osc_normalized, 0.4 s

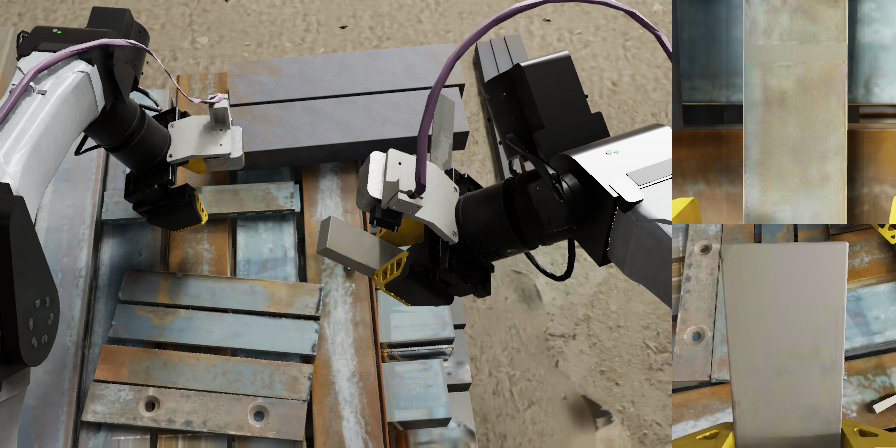R 333 -32 185, 5 73 -68, 100 -9 -2, 32. L 498 178 34, 2 -42 -91, -99 -10 2, 65. Camera 48 9 735, 50 1 -86, 1 -100 0

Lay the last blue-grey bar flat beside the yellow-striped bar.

[0.000, 0.000, 0.000, 0.000, 0.000, 0.000, 1.00, 0.001, 0.004, -0.048, 0.015, 0.002, -0.003, -0.40]
